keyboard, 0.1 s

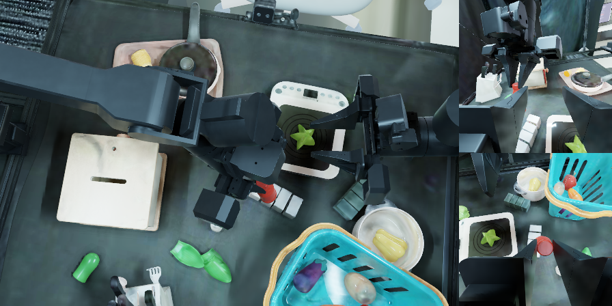R 48 604 97, 56 78 -28, -40 -4 -92, 17. L 131 577 156, -99 17 2, 6 19 98, 45. Camera 768, 0 97 23, 100 0 0

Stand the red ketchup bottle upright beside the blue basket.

R> a3 f19 s19 i2 j3 x6 L> x1
